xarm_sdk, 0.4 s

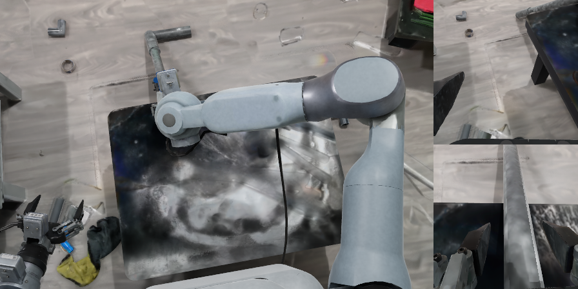R 510 50 316, 39 10 -92, 9 -99 -7, 55. L 305 329 386, 80 -24 -56, -28 -96 1, 101. Camera 145 -13 1381, 22 -4 -97, -17 -99 0
right.set_servo_cartesian([509.8, 50.1, 315.7, -175.4, -23.1, 3.5])
right.set_gripper_position(458)
left.set_servo_cartesian([304.8, 329.1, 385.5, 178.5, -56.1, -14.8])
left.set_gripper_position(850)

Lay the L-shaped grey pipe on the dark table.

right.set_servo_cartesian([516.8, 47.7, 328.2, -175.6, -23.0, 3.5])
right.set_gripper_position(466)
left.set_servo_cartesian([316.5, 315.5, 383.9, 178.2, -55.6, -14.1])
left.set_gripper_position(842)
